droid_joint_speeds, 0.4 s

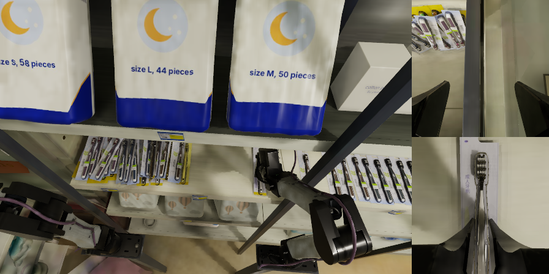R joints 19 84 35 2 14 15, 329 -232 28, 70 -3 -71, -3 -100 1, 17. L joints 91 93 88 -86 29 -89, 108 590 213, 48 0 -87, 0 100 0, 87. Camera -110 -17 912, 55 3 -84, 7 -100 2

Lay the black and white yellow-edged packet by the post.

[0.00, 0.00, 0.00, 0.00, 0.00, 0.00, 0.96, 0.00, 0.00, 0.00, 0.00, 0.00, 0.00, 0.00]
